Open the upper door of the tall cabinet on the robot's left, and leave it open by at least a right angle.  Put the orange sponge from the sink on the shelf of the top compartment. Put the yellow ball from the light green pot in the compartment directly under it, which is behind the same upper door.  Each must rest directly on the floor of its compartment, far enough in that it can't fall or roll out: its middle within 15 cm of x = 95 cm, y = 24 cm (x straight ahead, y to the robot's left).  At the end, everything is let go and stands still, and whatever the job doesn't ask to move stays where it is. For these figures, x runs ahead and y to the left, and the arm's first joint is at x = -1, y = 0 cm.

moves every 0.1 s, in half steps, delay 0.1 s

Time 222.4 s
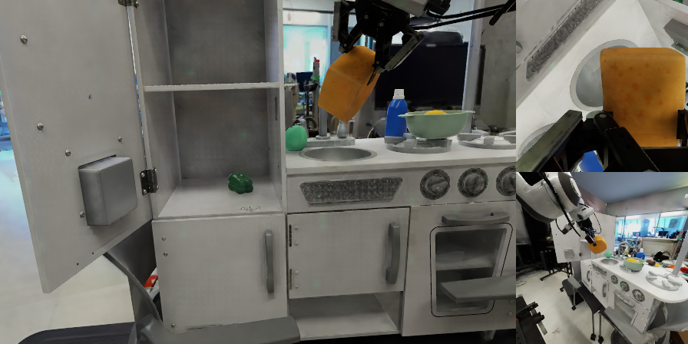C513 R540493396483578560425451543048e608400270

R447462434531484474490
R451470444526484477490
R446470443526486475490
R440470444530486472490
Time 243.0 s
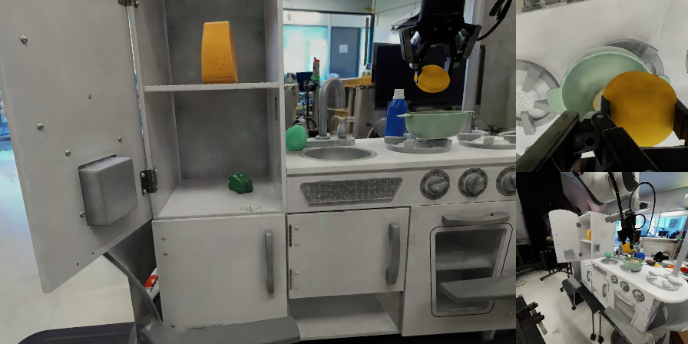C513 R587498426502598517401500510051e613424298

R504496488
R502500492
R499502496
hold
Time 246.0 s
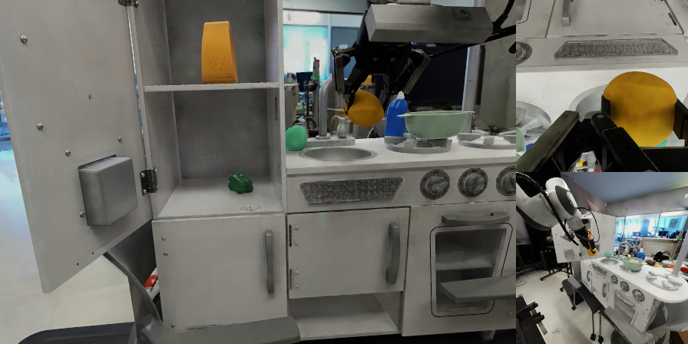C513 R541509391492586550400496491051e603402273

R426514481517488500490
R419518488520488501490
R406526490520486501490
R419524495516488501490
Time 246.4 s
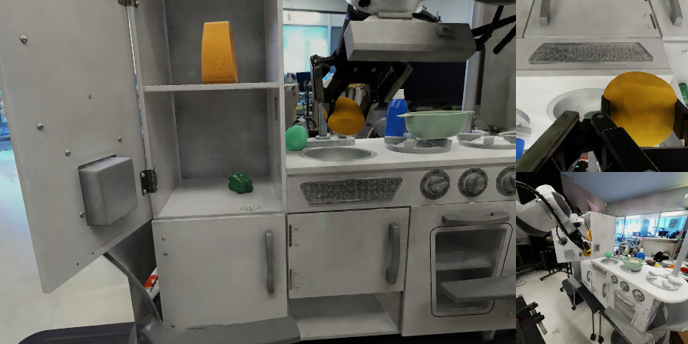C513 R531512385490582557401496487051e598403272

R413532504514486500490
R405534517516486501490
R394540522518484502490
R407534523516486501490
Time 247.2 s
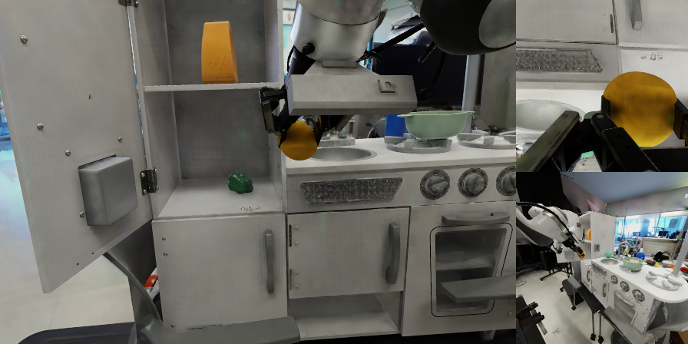C513 R512521383485575565402497481051e586410276

R402542531514486500490
R400544535517486500490
R392548538519486499490
R409542534516488499490
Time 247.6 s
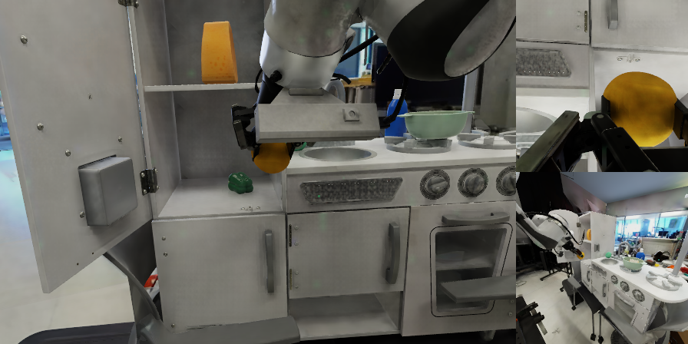C513 R502526385482572567403497477051e579416279

R410544545516488499490
R410546557516488499490
R404550569519488499490
R420542557516490499490
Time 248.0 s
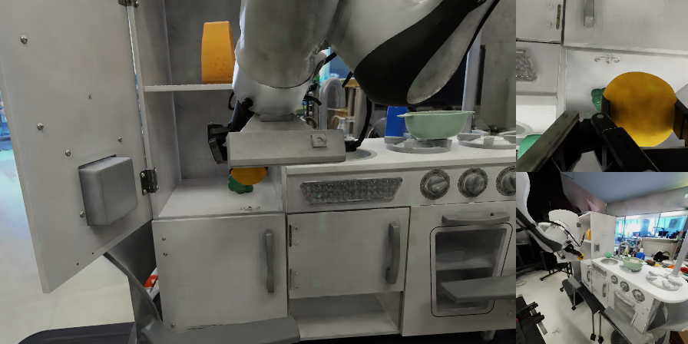C513 R494530388480569569403497475051e574422282

R426544568515490497490
R431544579513490498490
R431544594513490498490
R443540576511490498490
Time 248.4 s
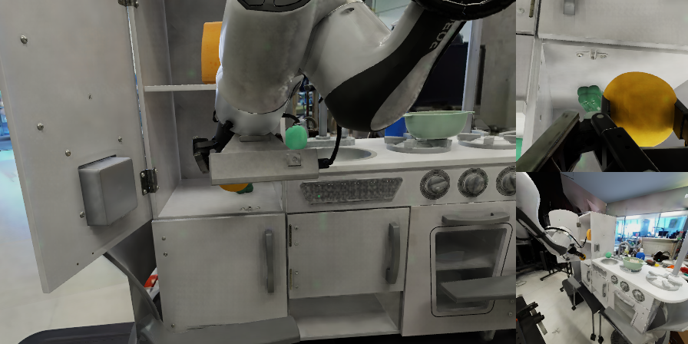C513 R486535397478566572404498473051e570433288

R447542582508492497490
R450544586505492497490
R451542592505492497490
R458538577506492498490
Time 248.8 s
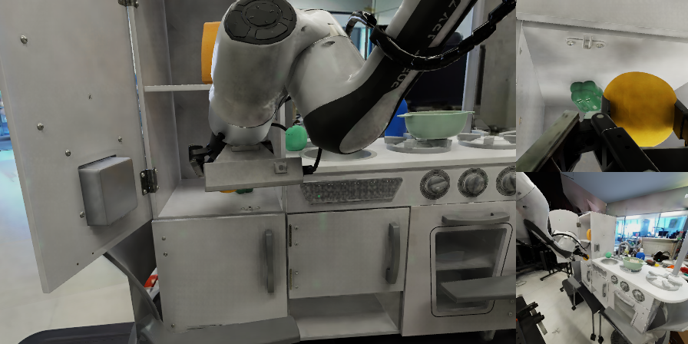C513 R483538406478565573404499472051e568442292

R464538571506494498490
R465534563506494498490
R464528557503494498490
R469524546503494498490
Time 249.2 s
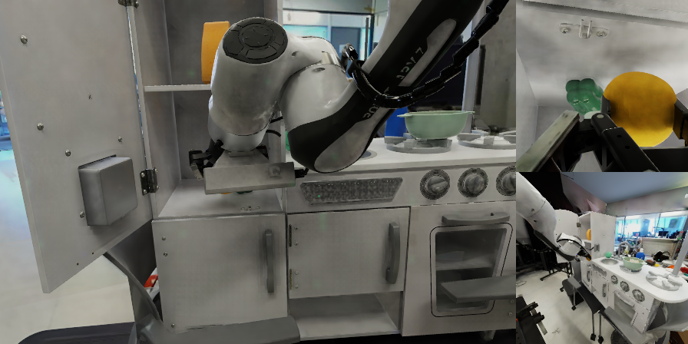C513 R480542415477564573404499471051e569454297

R476528539503496498490
R481530532505496497490
R484530526505496497490
R484530523
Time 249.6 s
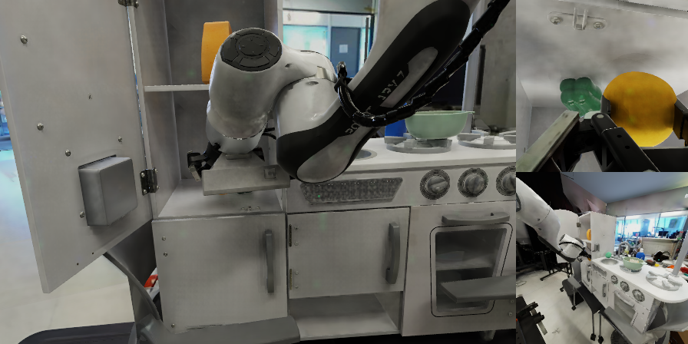C513 R479543419476564573405499470051e569461299

R486530522
R486526519
R488524518
R490522517
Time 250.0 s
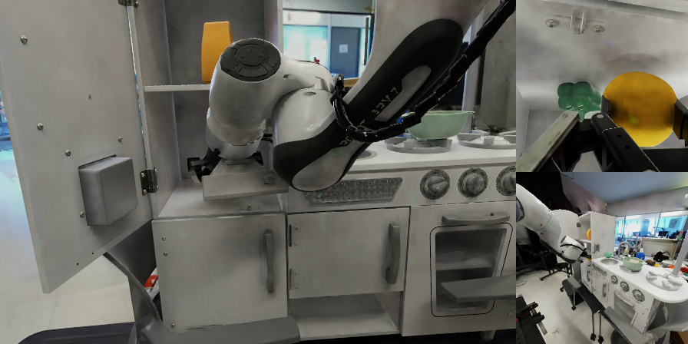C513 R478545421476564573405499470051e569465300

R490522517
R490520514
R491520511503498498524
R492518510501498497524
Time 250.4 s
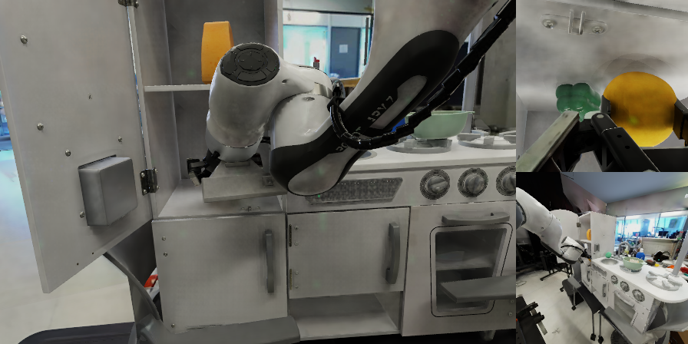C513 R478546421476563573405499470051e569467300

R493516507501498497524
R493514507502498496517
R495514506502498496508
R495516506
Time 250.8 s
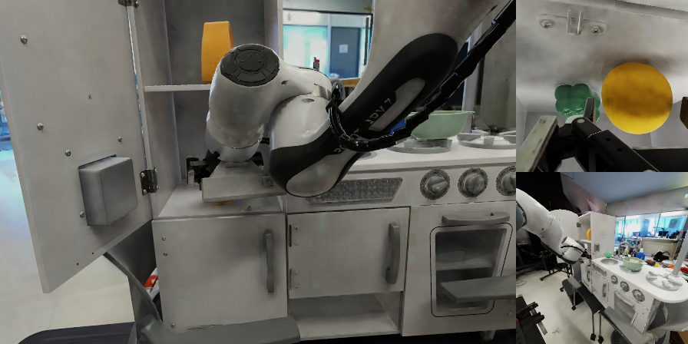C513 R478546422476563573405498470075e569468300

R495516506
R495516506
R495516506
R495516506
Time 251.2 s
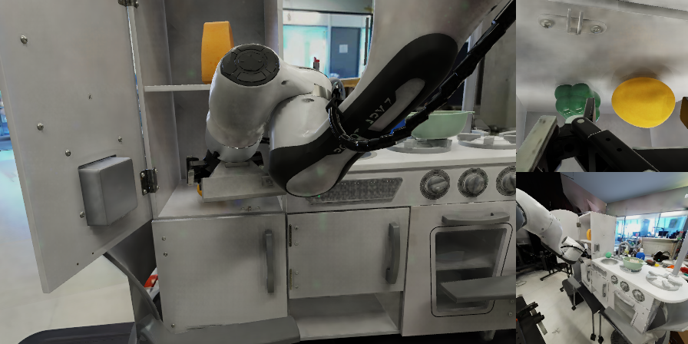C513 R478546422476564573405499470075e569468300

R495512506
R494504509
R496496508
R497492507
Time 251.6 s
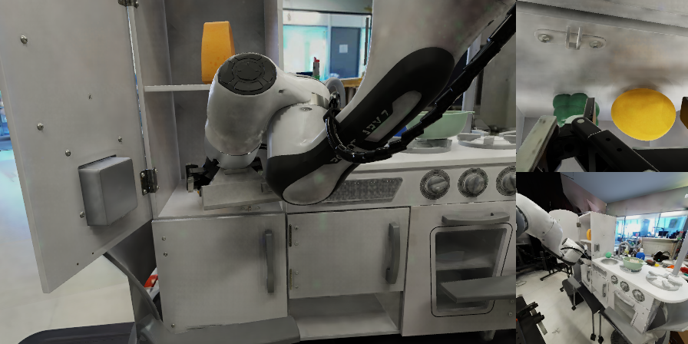C513 R477549422476564573405500469075e569471300

R497490507
R498490504
R498492504
R498492504
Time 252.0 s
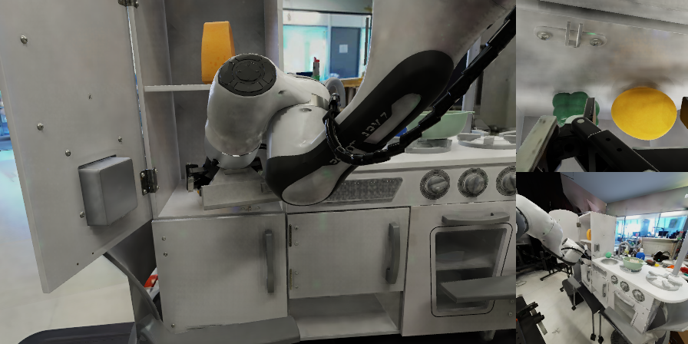C513 R477549422476564573405500469075e569472300

R498492504
R498492504
R498494504
R498494501
R498494501
R498496501
R498496501
R498496501
R498496501
R498494501
R498496501
hold
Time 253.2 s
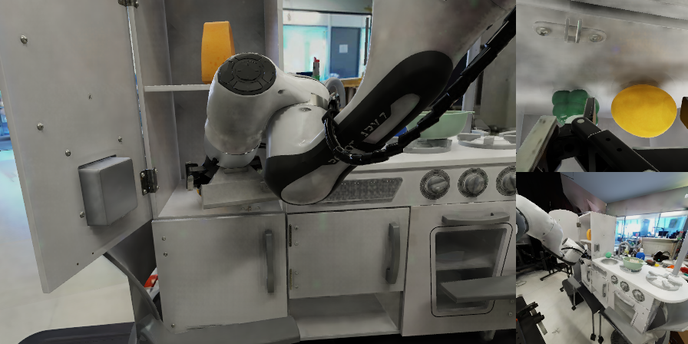C513 R477549423476563574405500469075e569471300

hold
R507478478
R514458457
R523430428
R536406405
R554392388
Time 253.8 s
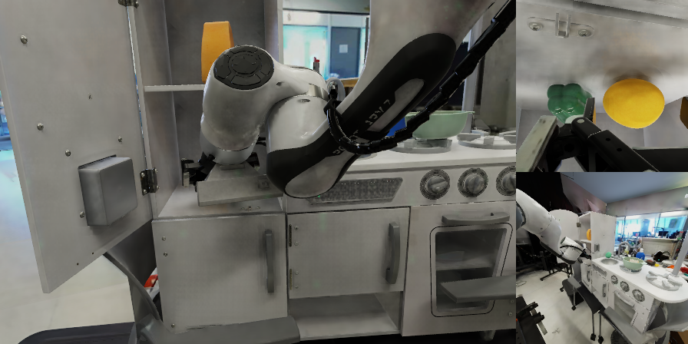C513 R475545419475562574405500468075e568465299

R569388377
R571420398494504499500
R574424393493504500500
R577426386493502500500
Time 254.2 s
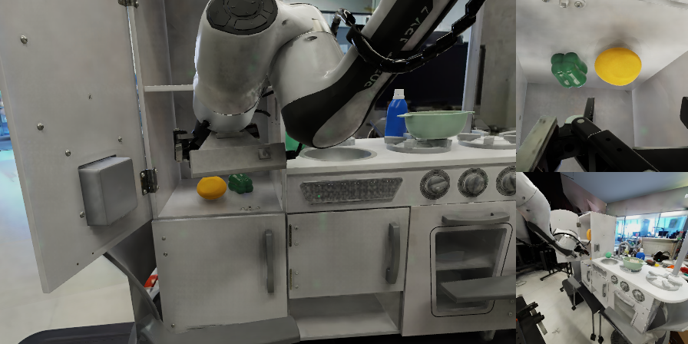C513 R477530408475561575405501468075e568443292

R566444406494502499500
R558460429
R549478452
R541492467
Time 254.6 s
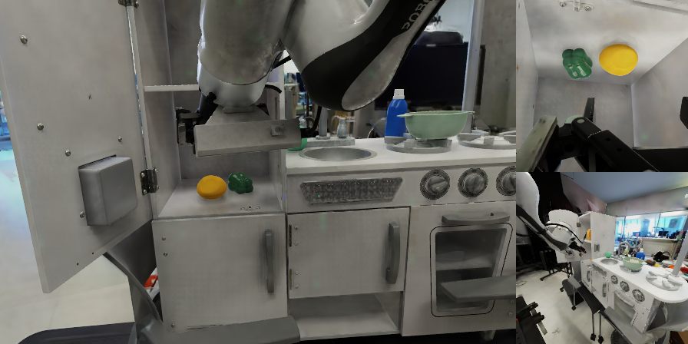C513 R482522398476562574405501469075e570430286

R535498476
R530496480
R526492482
R525490483
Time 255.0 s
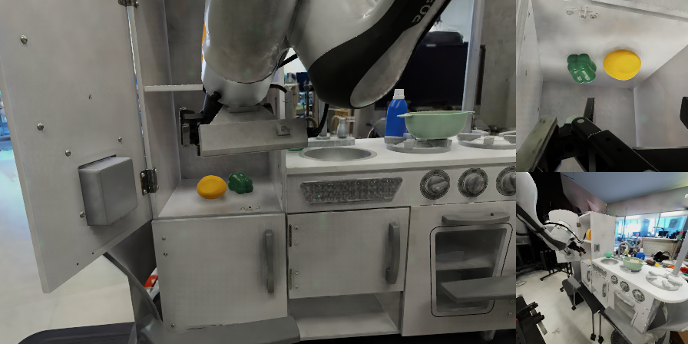C513 R483524397477563574405502469075e571428285

R525488483
R523488484
R523488484
R525488483
R523488484
R525488483
R523488484
R523488484
R523488484
R523488484
R523488484
R522490482
R516494484
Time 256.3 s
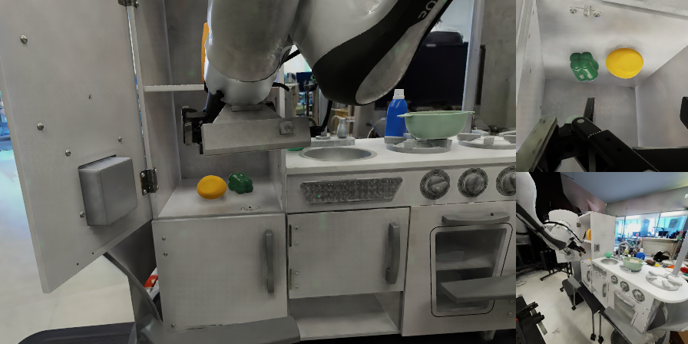C513 R485522396477562575405502469075e571427284

R511500488
R504504492
R503506493
R499508496
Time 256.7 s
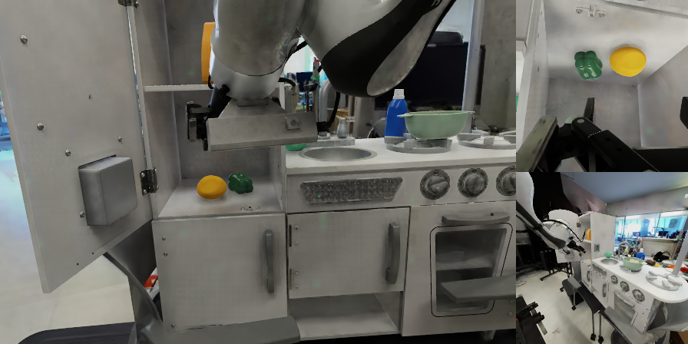C513 R486521396477563575405502470075e572425283

R499506496
R499506496
R499506496
R499506496
R498504497
R498504497
R498504497
R499504498
R499504498
R499504498
R499504498
hold
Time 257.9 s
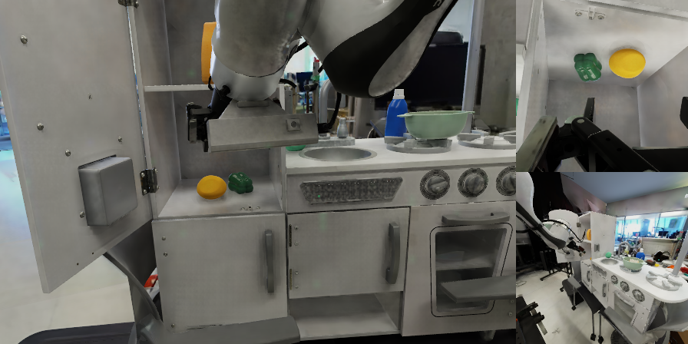C513 R486522395477563574405501469075e572425283

hold
hold
hold
hold
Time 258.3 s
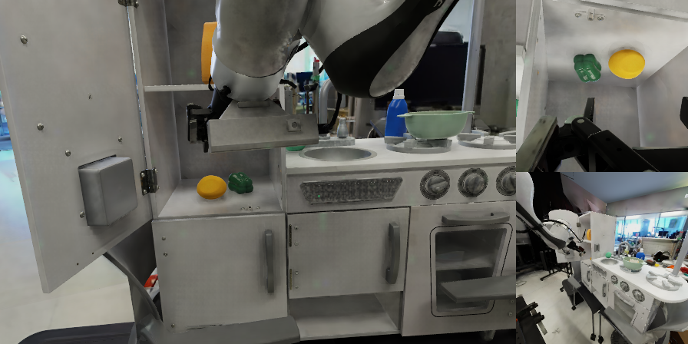C513 R486522395477563574405501469075e572425283

done
